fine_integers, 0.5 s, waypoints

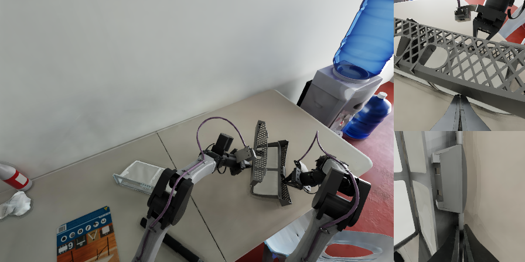R 396 -375 29, 29 54 -79, -22 -76 -61, 4. L 430 -196 118, 8 -85 -52, -100 -10 1, 0. Camera -42 17 874, 67 2 -74, 0 -100 -2
39584,-37543,2853,-24674,3972,-2761,359,42959,-19575,11766,16887,-15227,9425,0

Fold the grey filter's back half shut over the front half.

39535,-37895,2530,-24926,3874,-2725,0,39556,-26179,11241,19676,-14850,8954,15
